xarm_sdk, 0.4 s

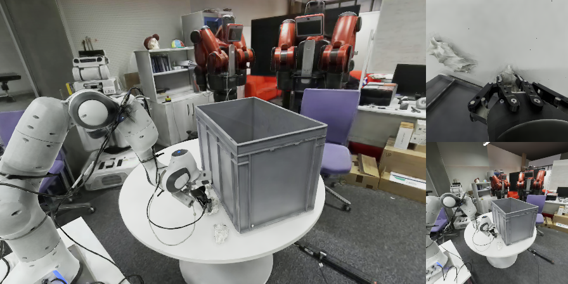R 585 -143 21, 23 -13 -96, 8 99 -11, 37. Camera 57 -757 742, 64 65 -41, 68 -73 -7
arm.set_servo_cartesian([585.5, -142.8, 20.6, -173.4, 13.8, 177.0])
arm.set_gripper_position(361)

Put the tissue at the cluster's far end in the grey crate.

arm.set_servo_cartesian([578.3, -137.3, 57.1, -173.4, 13.8, 177.0])
arm.set_gripper_position(1)
